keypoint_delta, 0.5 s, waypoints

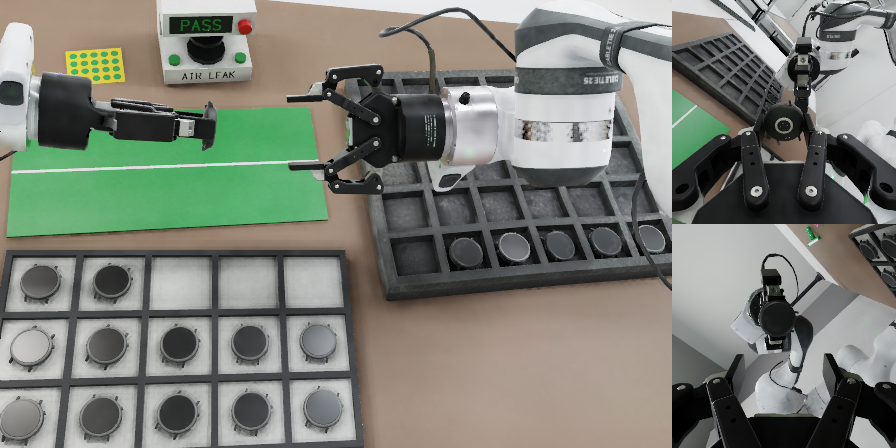R 45 621 487, -99 4 -13, 12 69 -71, 70. L -52 630 491, 98 17 11, 20 -69 -70, 46. Camera 858, 13 85 51, 99 -15 0

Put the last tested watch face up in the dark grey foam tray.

R466508505504488505495490506 L525513501493491525515436470
